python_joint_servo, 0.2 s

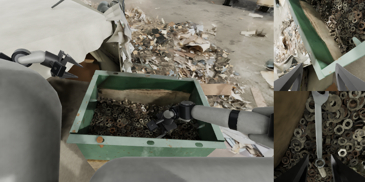R joints -31 33 -66 -87 -30 14 -58, 419 -69 108, -9 17 -98, 89 46 0, 34. L joints -38 48 -12 -50 -3 -81 -74, 544 326 415, 26 -68 -69, -53 50 -69, 49. Torso joints 352. Base. Camera 63 58 786, 69 1 -72, 0 -100 -1
right.servo_j([-0.533, 0.578, -1.151, -1.517, -0.527, 0.249, -1.009])
right.gripper.move(0.034)
left.servo_j([-0.662, 0.836, -0.213, -0.867, -0.054, -1.415, -1.286])
left.gripper.move(0.049)
torso.move(0.352)
base.move(0.000, 0.000, 0.000)

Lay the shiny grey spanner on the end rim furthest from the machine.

right.servo_j([-0.535, 0.573, -1.156, -1.504, -0.545, 0.248, -1.012])
right.gripper.move(0.036)
left.gripper.move(0.051)
